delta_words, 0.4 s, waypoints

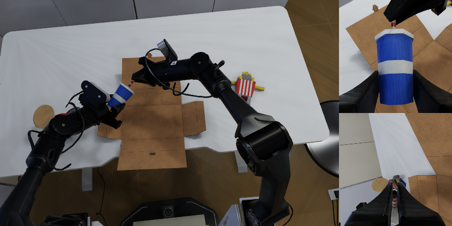R -109 690 383, -86 50 15, 48 87 -15, 6. L -173 705 303, 44 65 62, 79 4 -61, 40. Camera 854, -1 93 36, 100 1 0

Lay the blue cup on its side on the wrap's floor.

R left 8 down 3 near 11 tipaway 0 close 6 L up 1 near 1 tipaway 0 close 40
